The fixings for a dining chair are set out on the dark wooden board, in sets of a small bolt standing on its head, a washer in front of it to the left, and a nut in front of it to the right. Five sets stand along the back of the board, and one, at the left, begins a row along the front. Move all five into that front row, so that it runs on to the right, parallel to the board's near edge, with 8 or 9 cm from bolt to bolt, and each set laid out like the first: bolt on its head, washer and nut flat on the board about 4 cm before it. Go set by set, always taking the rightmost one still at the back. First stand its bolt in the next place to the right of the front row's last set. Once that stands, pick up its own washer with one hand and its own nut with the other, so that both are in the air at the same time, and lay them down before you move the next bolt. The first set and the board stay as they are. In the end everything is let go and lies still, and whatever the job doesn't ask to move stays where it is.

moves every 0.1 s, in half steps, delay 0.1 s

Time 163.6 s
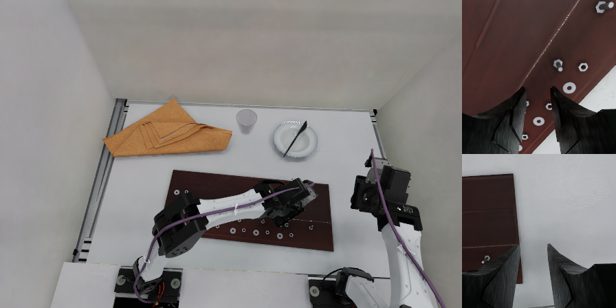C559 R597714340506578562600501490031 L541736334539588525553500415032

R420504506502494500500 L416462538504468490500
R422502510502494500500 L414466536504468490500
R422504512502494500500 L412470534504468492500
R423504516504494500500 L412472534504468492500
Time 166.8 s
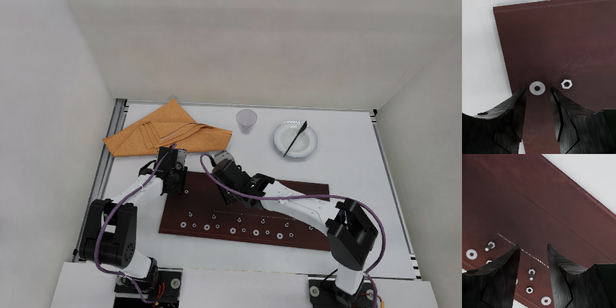C559 R497727350468579552584499554031 L451745361507589545599500485032

R452482502504490504500 L496510496
R458484498502490504500 L496510494
R458486498502490504500 L496510494
R458486498502490504500 L496512494
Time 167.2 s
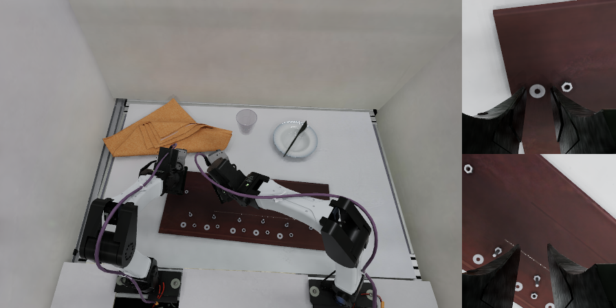C559 R493727352466579552583499556031 L451745361507589546599500485032

R460488496502490502500 L496512494
R466486496502492502500 L496510492
R472486493502492502500 L496508492
R478484495502494502500 L496506492
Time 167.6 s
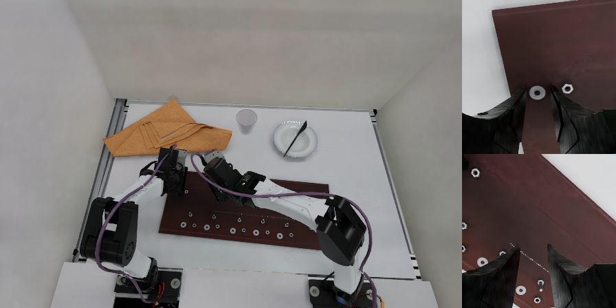C559 R491727352465579551582499557031 L451746362507589545599500485032

R478484495502494502500 L496506492
R478484495502496502500 L496506492
R478484495502496504500 L496506492
R482488495 L496506492
R490494496 L498506492
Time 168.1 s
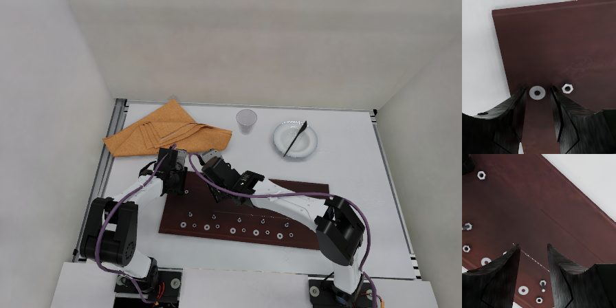C559 R489725351464578551581500559031 L451746362508589546599499485032

R496496500 L498506492
R498498502 L498506492
L498506492
L496506492
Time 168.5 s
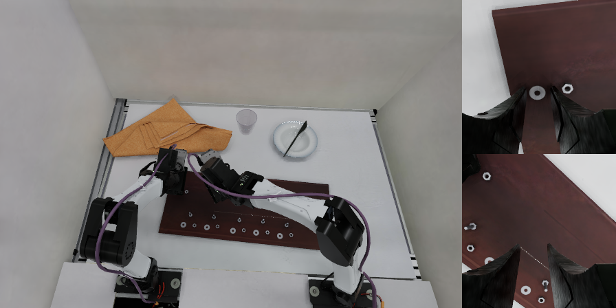C559 R488725351463578551581500559031 L451746361508589546599499485032

L498506494
L498488492
L496470492
L496442492
L496412492
L498404500
L500408506
L498446498
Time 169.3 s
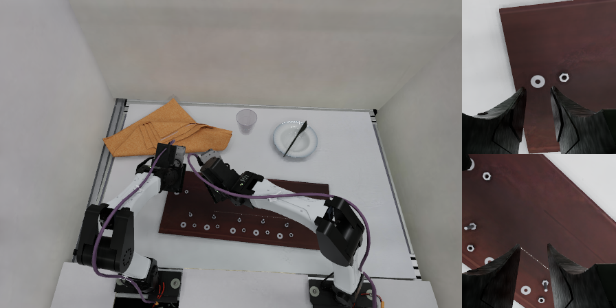C559 R488725351463578551581500559031 L451736362508589546599500485032

L496478490
L498486492
L498484498
L498482498
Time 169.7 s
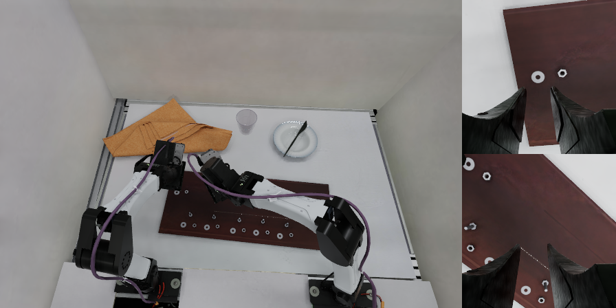C559 R488725351463578551581500559031 L451736361507589545599500485032

L498482498
L498482498
L498482498
L498492500
L500502504
L500518508
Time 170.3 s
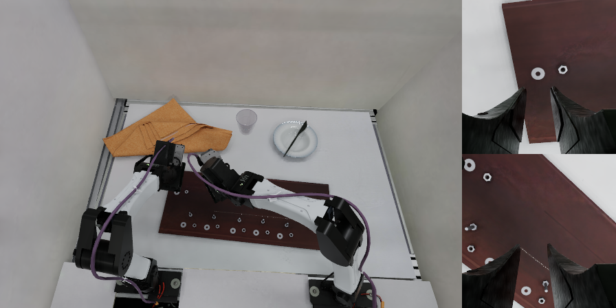C559 R488725351463578551581500559031 L450736360507590543599500485032

L500532508
L500542508
L500540504
L500540506
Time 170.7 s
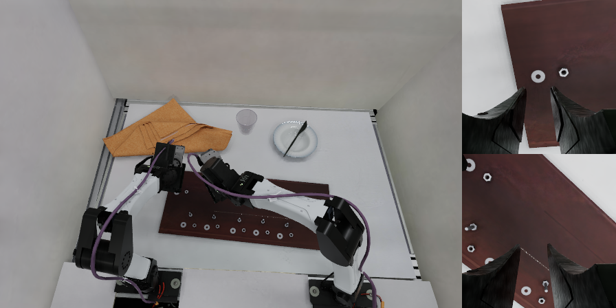C559 R488725351463578551581500559031 L450739360507590544599500485032

L500536508
L500536506
L500534504
L500532502
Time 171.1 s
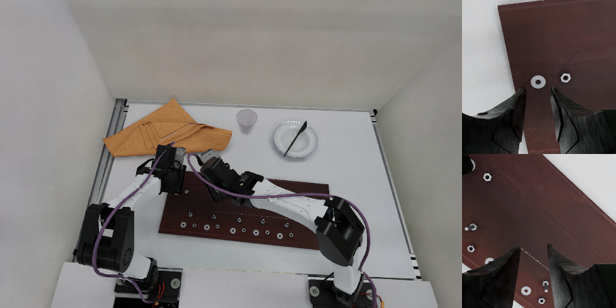C559 R488725351463578551581500559031 L450742360507589544599500485032

L500532502
L500532502
L500530502
L500526502
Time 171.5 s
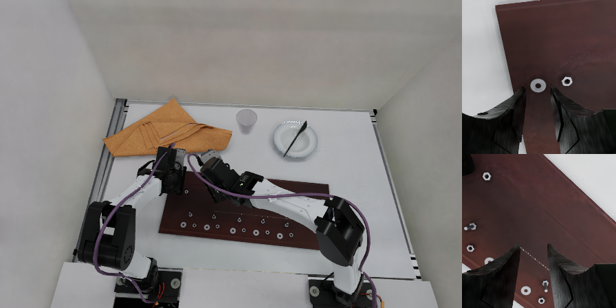C559 R488725351463578551581500559031 L450744360507589545599500485032

L500522502
L500520500
L500518498
L500518498
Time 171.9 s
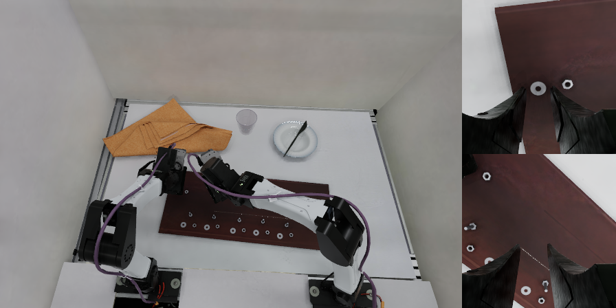C559 R488725351463578551581500559031 L450744361507589545599500485032

L500518496
L500516496
L500510498
L500506500
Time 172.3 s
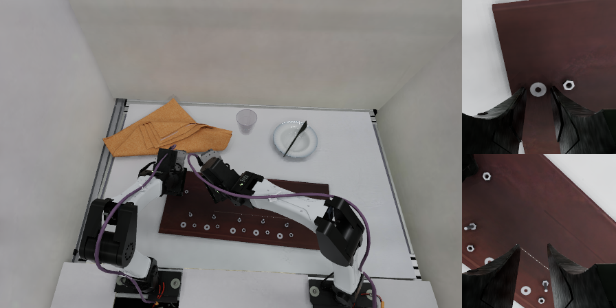C559 R488725351463578551581500559031 L450746360507589545599500485032

L500506500
L500506500
L500506500
L500506500
L500506500
L500506500
L500506500
L500506500
L500506500
L500506500500500500478
L500508502500500500478
L500508500498500500484
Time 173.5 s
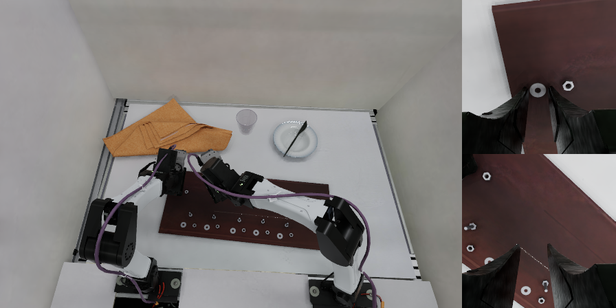C559 R488725351463578551581500559031 L451746361508589546599499485019

L500508496496500500492
L500492494496500500492
L498474494496500500492
R492502502500496500500 L485448487496496500490
R482504505500494498500 L471424479496492500490
R482506505500494500500 L471422481498492500490
